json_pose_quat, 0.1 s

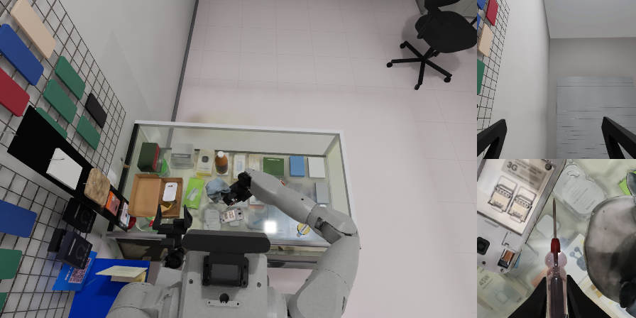R 482 -16 14, -20 19 -96, 71 70 -1, 18. L 319 216 383, 73 4 69, 5 -100 0, 89. Camera 57 -16 1336, 44 0 -90, 5 -100 2
{"right": {"position": [0.482, -0.016, 0.014], "rotation": [0.131, -0.382, -0.914, -0.049], "gripper": 0.018}, "left": {"position": [0.319, 0.216, 0.383], "rotation": [0.021, -0.396, -0.011, -0.918], "gripper": 0.089}}

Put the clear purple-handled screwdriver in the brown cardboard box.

{"right": {"position": [0.478, -0.017, 0.049], "rotation": [0.133, -0.379, -0.914, -0.048], "gripper": 0.011}, "left": {"rotation": [0.022, -0.396, -0.011, -0.918]}}
